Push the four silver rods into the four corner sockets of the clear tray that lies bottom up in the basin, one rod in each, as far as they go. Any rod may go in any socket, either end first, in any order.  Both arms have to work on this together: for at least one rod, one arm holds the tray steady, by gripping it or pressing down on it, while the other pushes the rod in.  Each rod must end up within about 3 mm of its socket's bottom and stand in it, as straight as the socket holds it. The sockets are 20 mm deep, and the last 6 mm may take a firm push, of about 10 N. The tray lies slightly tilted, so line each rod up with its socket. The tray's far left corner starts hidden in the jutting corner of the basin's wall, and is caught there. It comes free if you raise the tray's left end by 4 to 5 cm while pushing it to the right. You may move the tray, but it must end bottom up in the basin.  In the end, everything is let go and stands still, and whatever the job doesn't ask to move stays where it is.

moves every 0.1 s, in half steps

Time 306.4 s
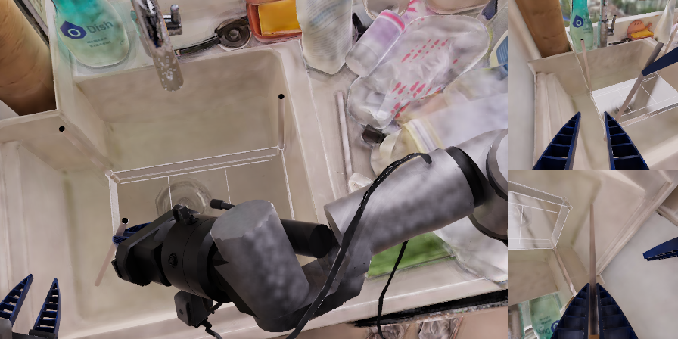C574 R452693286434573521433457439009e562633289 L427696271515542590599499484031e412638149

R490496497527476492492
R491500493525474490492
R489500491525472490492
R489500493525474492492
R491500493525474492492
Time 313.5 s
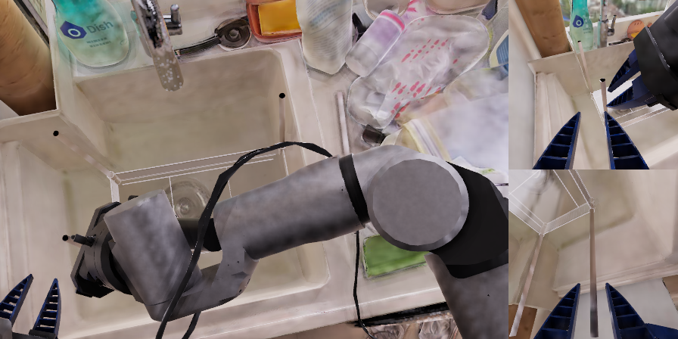C574 R437707285452586515469500405033e535623282 L427696271515542590599499484031e412638149

hold
hold
hold
R516488499498502500500
R536480497496506500500
R556484505494512497500
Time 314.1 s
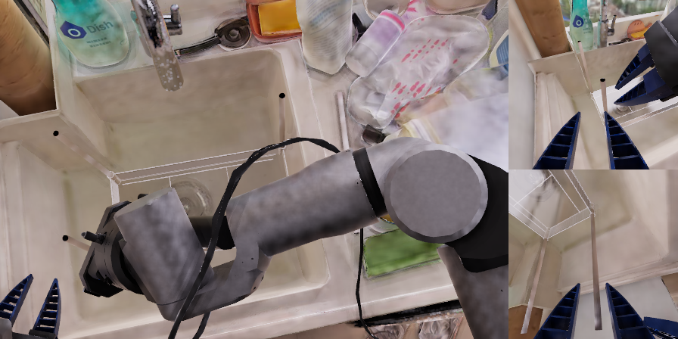C574 R442705285453587515466498406033e539621284 L427696271515542590599499484031e412638149

R566494508492514495500
R563498512490514495500
R563502514490514495500
R566502520492516497500
R570504522490516495500
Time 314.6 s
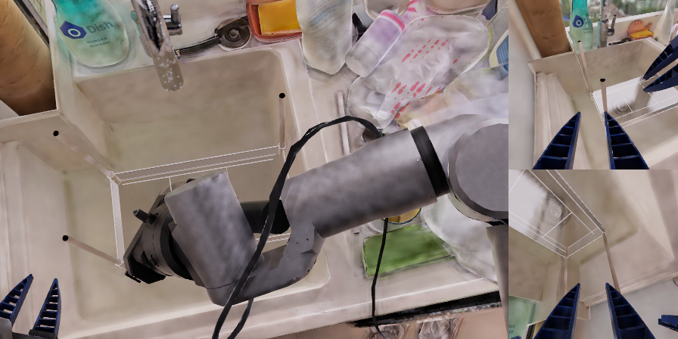C574 R459704289458590514453492412033e552619288 L427696271515542590599499484031e412638149

R570506526491516493500
R566504530492516495500e555508509
R568504528492516495500e556510507
R566504528492516495500
R563502532493516493500
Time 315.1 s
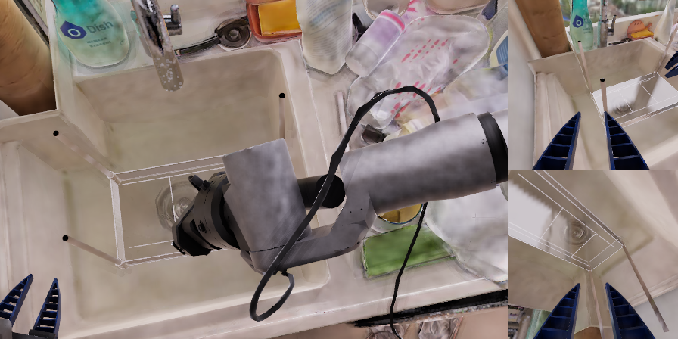C574 R476705296465593513440489421033e565619289 L427696271515542590599499484031e412638149

R563502532493514493500
R563500536495516493494
R565502538495516493494
R563502536495516493500e545508496
R565502540495518493500e543510496
